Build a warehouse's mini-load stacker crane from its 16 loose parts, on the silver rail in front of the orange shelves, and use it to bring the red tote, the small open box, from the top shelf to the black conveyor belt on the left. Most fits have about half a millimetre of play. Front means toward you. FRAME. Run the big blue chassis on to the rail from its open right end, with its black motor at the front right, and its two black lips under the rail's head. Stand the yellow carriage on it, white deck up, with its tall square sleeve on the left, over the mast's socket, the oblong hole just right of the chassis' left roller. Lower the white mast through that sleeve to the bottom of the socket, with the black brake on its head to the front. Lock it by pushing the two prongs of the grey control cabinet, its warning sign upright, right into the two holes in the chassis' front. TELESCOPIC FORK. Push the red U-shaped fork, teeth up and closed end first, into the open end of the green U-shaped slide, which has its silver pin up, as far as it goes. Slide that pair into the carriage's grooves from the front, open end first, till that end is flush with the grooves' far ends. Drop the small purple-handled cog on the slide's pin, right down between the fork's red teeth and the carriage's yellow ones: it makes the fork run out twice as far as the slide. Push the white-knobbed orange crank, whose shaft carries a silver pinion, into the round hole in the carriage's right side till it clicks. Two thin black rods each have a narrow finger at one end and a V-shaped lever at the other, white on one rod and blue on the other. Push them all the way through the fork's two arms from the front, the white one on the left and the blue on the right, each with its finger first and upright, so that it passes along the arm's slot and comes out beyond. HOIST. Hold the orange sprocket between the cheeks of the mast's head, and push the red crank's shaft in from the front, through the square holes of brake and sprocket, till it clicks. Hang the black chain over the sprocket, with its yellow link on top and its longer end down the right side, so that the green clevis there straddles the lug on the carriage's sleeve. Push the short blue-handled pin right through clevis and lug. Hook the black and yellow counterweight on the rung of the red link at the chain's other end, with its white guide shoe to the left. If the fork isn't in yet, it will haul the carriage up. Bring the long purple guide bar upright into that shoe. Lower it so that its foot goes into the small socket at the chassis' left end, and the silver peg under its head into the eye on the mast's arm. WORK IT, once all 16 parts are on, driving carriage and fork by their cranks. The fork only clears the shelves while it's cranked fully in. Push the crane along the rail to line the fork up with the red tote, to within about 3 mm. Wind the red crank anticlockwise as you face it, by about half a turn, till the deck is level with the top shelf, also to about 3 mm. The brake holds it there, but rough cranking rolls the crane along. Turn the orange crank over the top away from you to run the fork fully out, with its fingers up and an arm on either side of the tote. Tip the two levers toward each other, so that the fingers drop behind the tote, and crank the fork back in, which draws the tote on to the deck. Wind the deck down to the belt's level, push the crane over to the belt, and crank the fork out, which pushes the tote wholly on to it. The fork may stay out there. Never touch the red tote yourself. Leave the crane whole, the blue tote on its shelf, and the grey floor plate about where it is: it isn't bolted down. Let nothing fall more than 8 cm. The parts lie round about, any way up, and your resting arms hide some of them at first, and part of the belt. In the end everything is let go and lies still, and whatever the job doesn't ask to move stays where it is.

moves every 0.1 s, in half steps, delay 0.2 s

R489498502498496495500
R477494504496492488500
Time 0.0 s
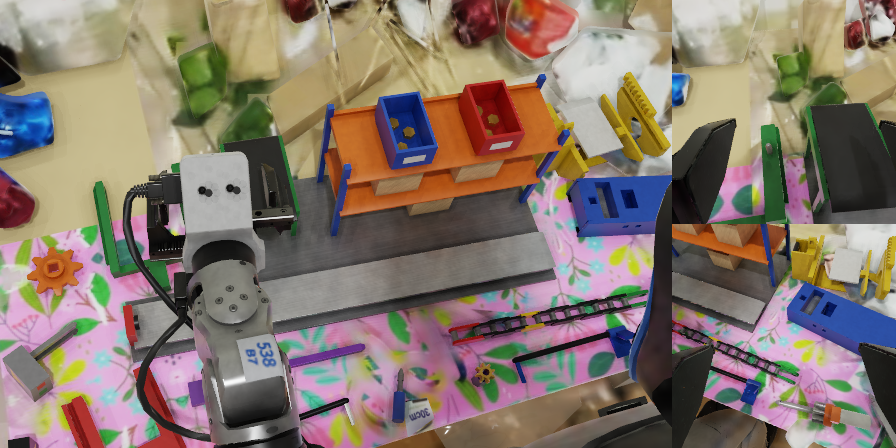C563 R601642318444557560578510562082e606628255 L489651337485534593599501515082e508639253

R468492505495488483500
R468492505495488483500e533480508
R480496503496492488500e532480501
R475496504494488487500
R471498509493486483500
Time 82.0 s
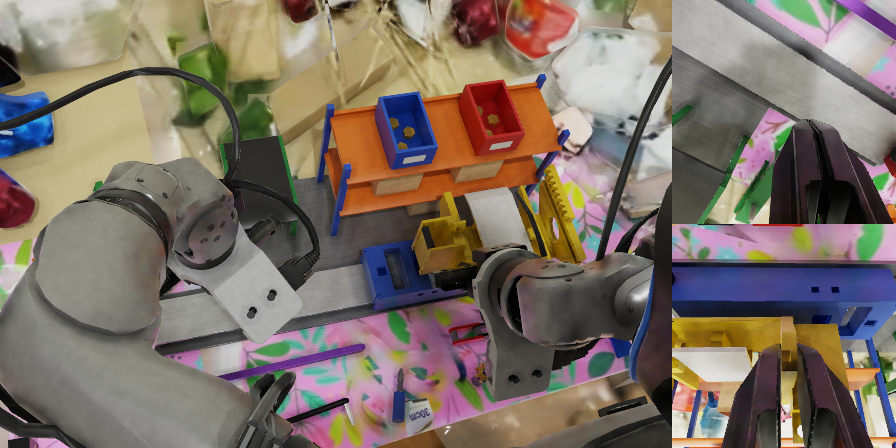C563 R549661321490586550403502478007e594608312 L493667315511599502428510431000e480592280

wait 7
R497502501
R496504501
R496506501
R499508502
R501510503
R503510503
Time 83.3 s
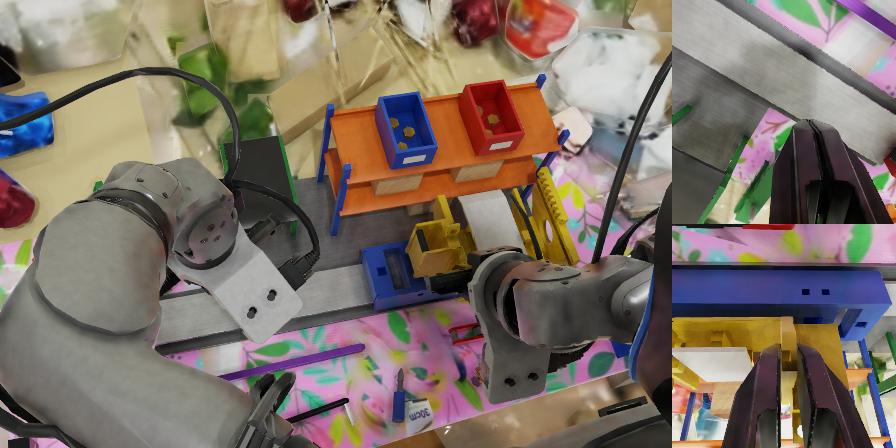C563 R547661320489586550403501477007e594608312 L493667315511599502428510431000e480592280

R503508503
R504506501
R504504501
R502504501
hold
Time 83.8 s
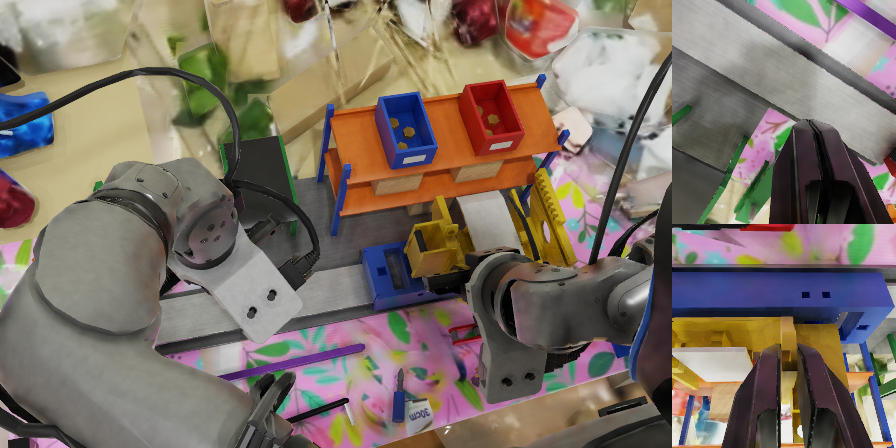C563 R547662320489586550403501477007e594609311 L493667315511599502428510431000e480592280

hold
R504502501
R504502501
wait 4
R504496501
R502492501
R501494498
R499500497
R500504500
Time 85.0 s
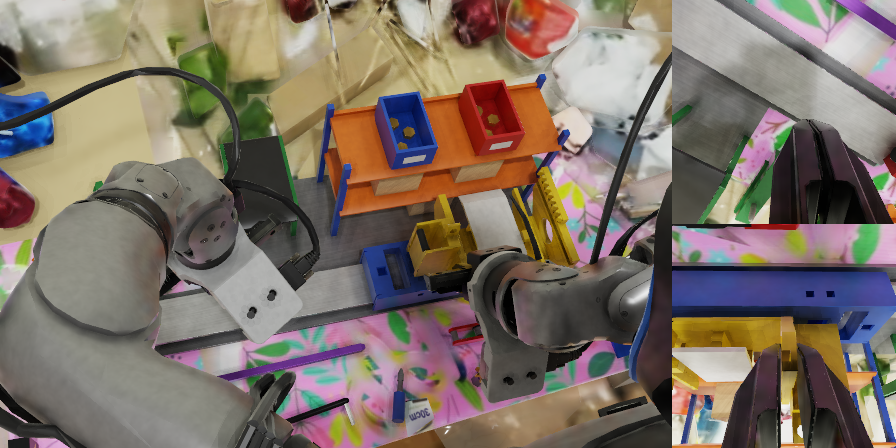C563 R548662321489586550403501477007e594608311 L493667315511599502428510431000e480592280

R500506500
R501504498
hold
hold
hold
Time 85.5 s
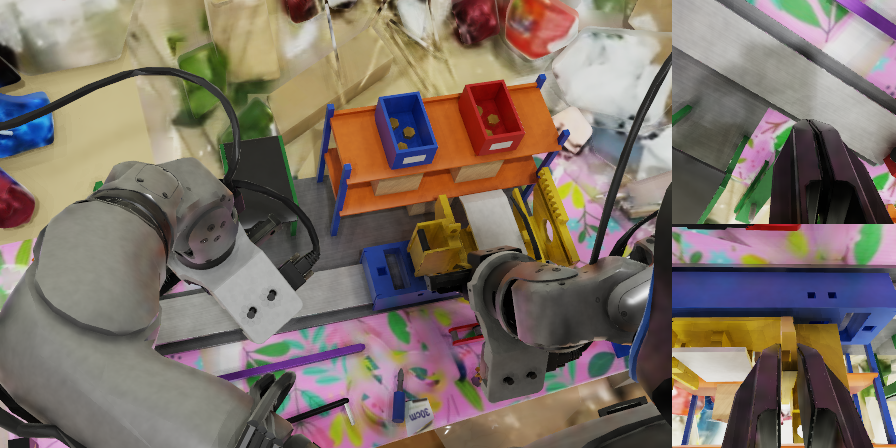C563 R548662321490586550403501477007e594609311 L493667315511599502428510431000e480592280

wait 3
R496502499
hold
R500504500
R501504503
R501504503
R501504503
R501504503
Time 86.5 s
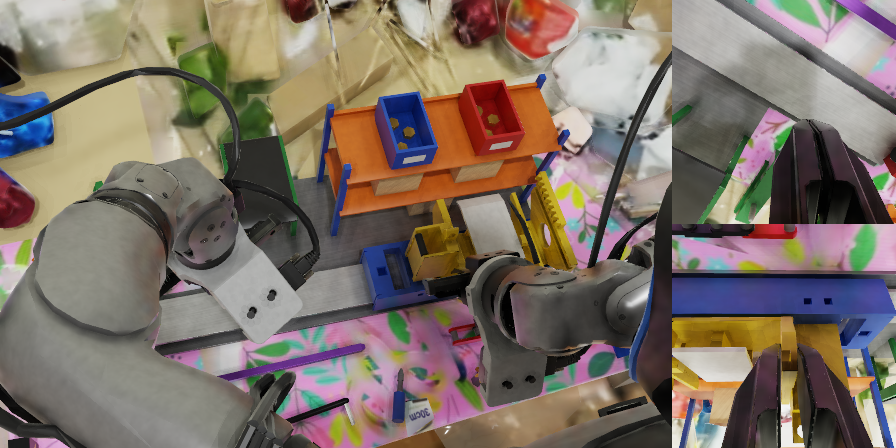C563 R547663320489586550403501477007e593609311 L493667315511599502428510431000e480592280

R501504504
R501504503
R501504503e496492505
R502502501e496492505
R504504501
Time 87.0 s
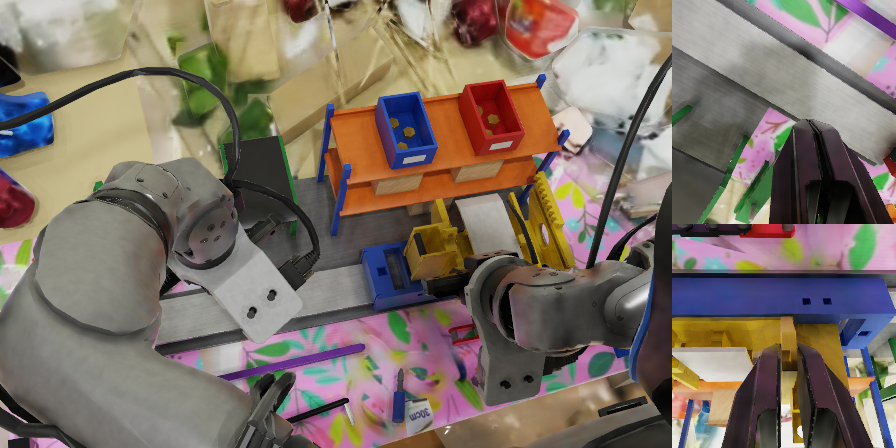C563 R547663320489586551403501477007e593609311 L493667315511599502428510431000e480592280

R504502501
hold
hold
hold
hold
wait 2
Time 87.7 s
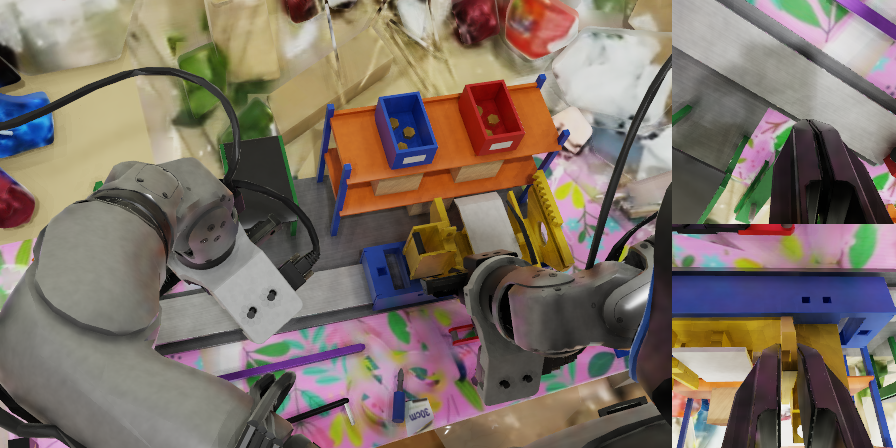C563 R547663321488585551403501477007e593609312 L493667315511599502428510431000e480592280

hold
hold
R502502501500502500521
R502502501500502500521
R500500500500500500514
hold
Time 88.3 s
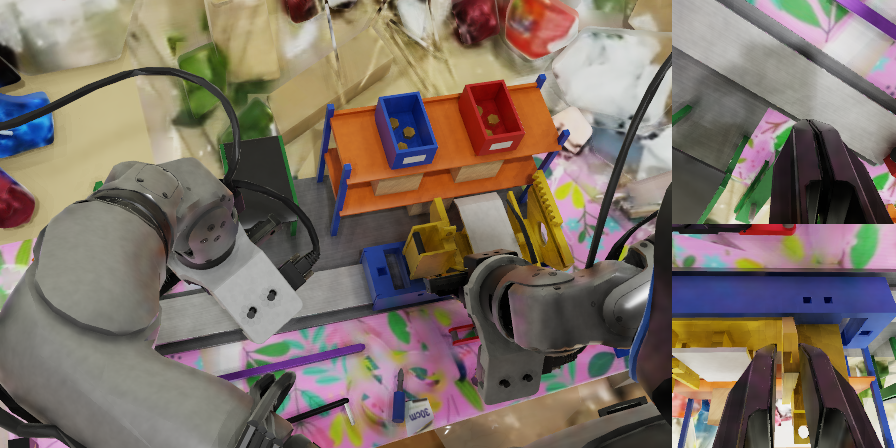C563 R547663321489585551403501477025e593608312 L493667315511599502428510431000e480592280

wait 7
R501490492 L498498499501486492500
R503480486 L496496499503472486500
R502482490 L500498500502476488500
R501478492 L504500501502480490500
R501472492 L506502500502482490500
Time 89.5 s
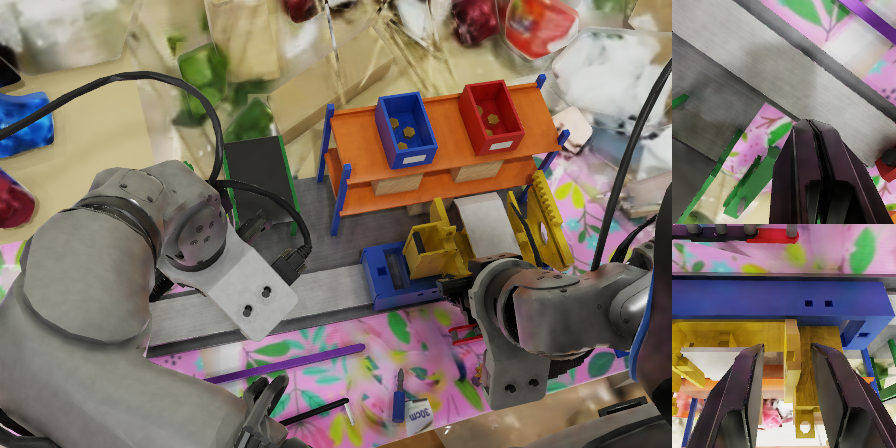C563 R548662319490586549403502477026e593608312 L491666315515599505437513424000e479592278

R500466487 L502500501502478488500
R498468487 L502500501502480488500
R498478493e490484509 L499500502501474485500
R496488499e488482510 L495500502502466484500
L488498504502458482500
